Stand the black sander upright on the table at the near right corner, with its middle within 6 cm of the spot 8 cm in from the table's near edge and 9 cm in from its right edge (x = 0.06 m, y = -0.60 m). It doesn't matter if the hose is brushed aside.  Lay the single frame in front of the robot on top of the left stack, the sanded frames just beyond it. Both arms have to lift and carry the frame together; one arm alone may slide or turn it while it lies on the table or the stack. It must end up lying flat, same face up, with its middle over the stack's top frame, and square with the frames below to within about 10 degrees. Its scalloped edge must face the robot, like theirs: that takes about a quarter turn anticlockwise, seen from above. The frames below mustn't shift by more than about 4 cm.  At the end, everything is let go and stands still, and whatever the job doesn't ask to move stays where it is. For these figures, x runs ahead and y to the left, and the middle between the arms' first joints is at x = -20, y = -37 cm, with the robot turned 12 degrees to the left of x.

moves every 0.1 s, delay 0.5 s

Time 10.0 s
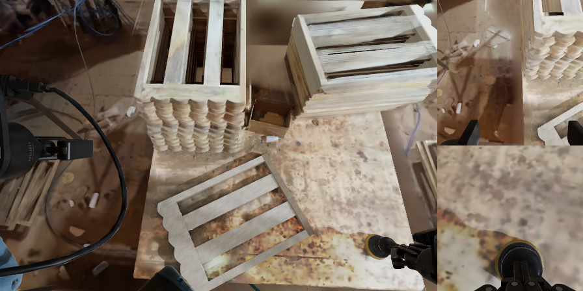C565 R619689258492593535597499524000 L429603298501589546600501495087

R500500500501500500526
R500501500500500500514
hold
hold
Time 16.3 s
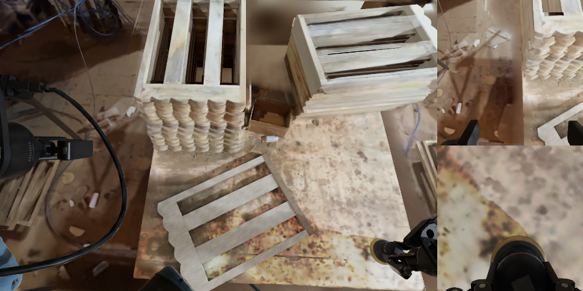C565 R621695255487597518581500559047 L429603298501589546600501495087

R501499497
R501499497
R500499497
R500500498
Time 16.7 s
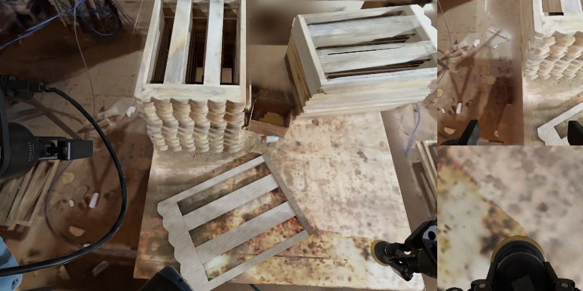C565 R621695254487597518581500559047 L429603298501589546600501495087

R501500498
hold
hold
hold
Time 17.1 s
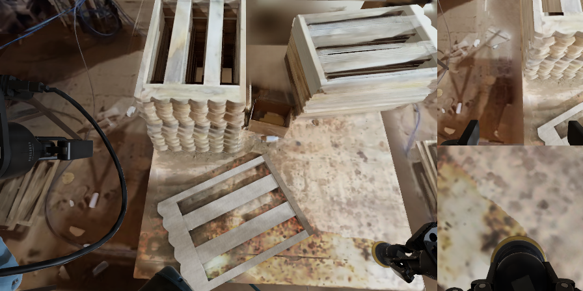C565 R621694253487597518581500559047 L429603298501589546600501495087

hold
R500501500
R500502500
R499503500
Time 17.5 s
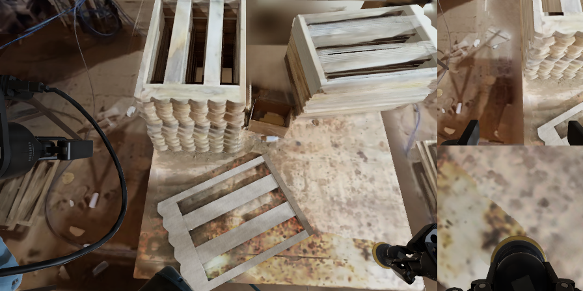C565 R621694253487597518581500559047 L429603298501589546600501495087

R499503500
R499503500
R500502500
R500502500
R500502500
R499503501
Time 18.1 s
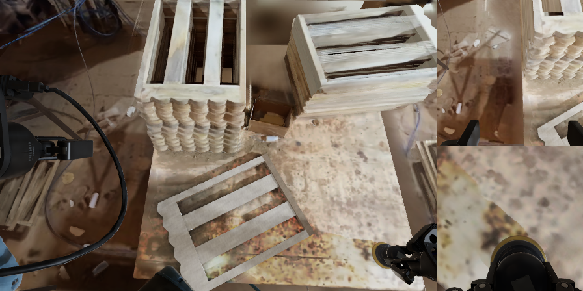C565 R621695253487597518581500559047 L429603298501589546600501495087

R499503501
R500503500
hold
hold
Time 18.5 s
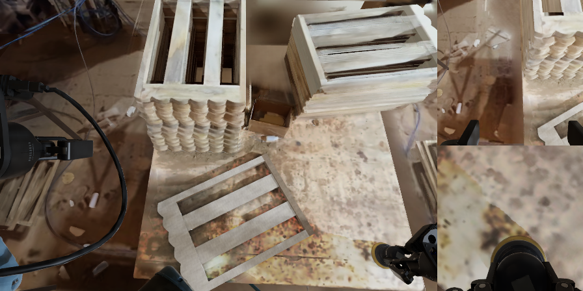C565 R621696253487597518581500559047 L429603298501589546600501495087

hold
hold
hold
R499499500500500500533
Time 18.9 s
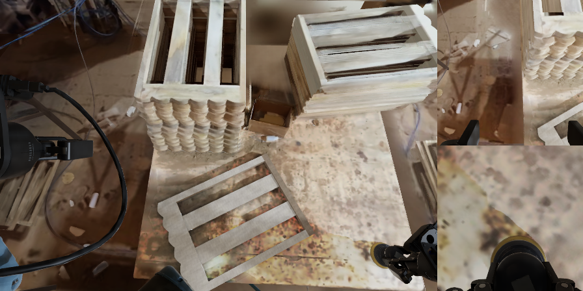C565 R621697253487597518581500559047 L429603298501589546600501495087

R500499500500500500533
R500498500500500500533
R500498500500500500526
R500489500500500499513
R500481500
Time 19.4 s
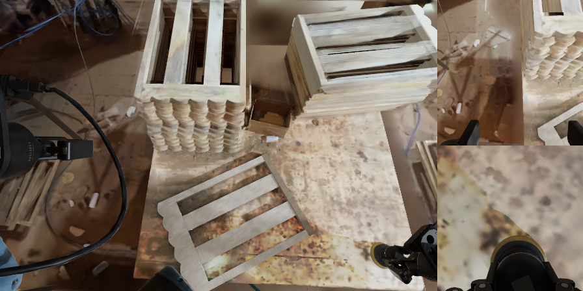C565 R621697253487597518581500559047 L429603298501589546600501495087

R497467504
R494460508
R486454520
R479455528
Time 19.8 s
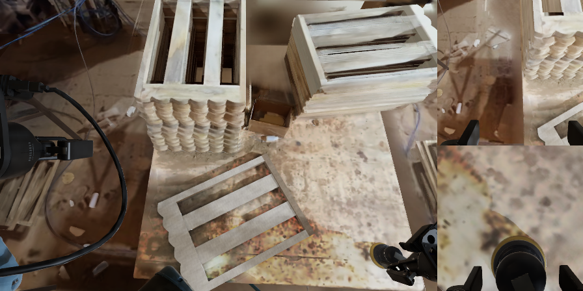C565 R621696253487597518581500559079 L429603298501589546600501495087

R478462531
R480467527
R490481515
R496492506
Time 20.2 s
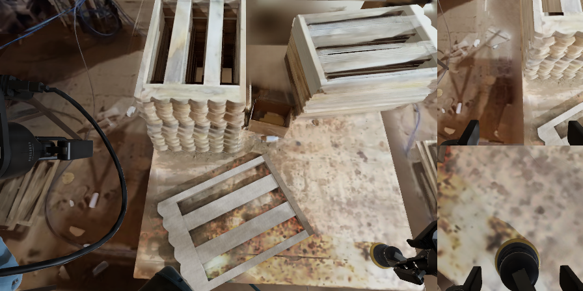C565 R619682255487597519581500559079 L429603298501589546600501495087

hold
hold
hold
hold
